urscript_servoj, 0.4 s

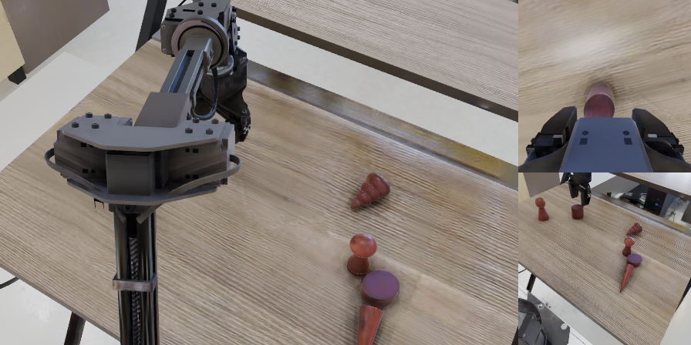R joints 25 31 -16 3 73 40, 378 177 73, 1 2 -100, -28 -96 -2, 51. Camera -27 -108 585, 55 31 -78, 49 -87 0
servoj([0.4399, 0.5437, -0.2781, 0.0437, 1.2769, 0.7043])
rq_move(0)

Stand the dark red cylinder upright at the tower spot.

servoj([0.4710, 0.5884, -0.3091, 0.0318, 1.2743, 0.7389])
